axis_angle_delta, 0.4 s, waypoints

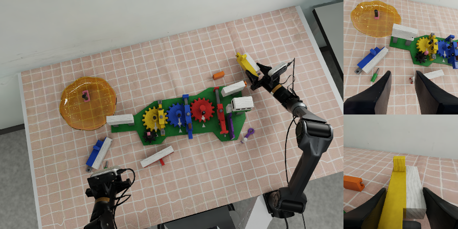R 555 -390 56, 91 33 -25, 34 -94 -2, 52. L 268 274 240, 68 -17 -72, -5 -98 19, 35. Camera 167 97 1180, 25 -7 -97, -27 -96 0

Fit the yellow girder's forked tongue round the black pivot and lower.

right position: -1.8 5.5 13.8; rotation: -0.91 -0.40 0.13 19.0; gripper: 1.1
left position: 2.5 -13.9 -2.5; rotation: -0.55 0.34 -0.76 27.3; gripper: 3.4
